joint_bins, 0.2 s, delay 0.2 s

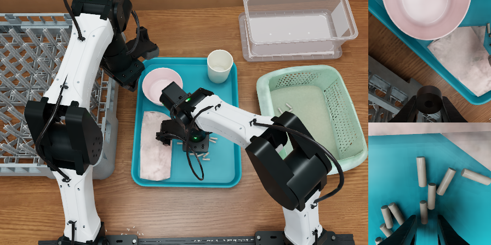R joints 43 117 78 -51 1 -44, 278 -9 17, 1 -2 -100, 100 -9 1, 18. L joints -10 128 125 -94 7 35, 392 157 158, -13 -11 -99, -70 -70 16, 21. Camera 9 19 868, 36 1 -93, -2 -100 -1

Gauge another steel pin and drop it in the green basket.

129 127 128 127 130 128 49 128 128 128 128 128 128 0
